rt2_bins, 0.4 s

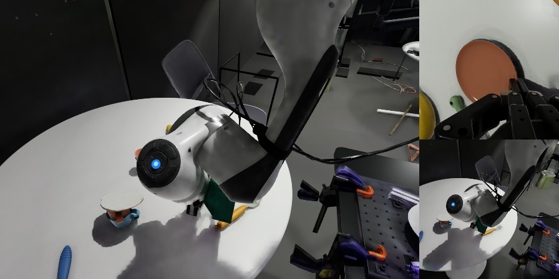R 550 47 18, 1 -56 -83, -3 83 -56, 5. Camera 390 455 533, 27 -75 -60, -94 -33 0

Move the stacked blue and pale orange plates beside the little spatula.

0 128 128 128 128 128 128 254
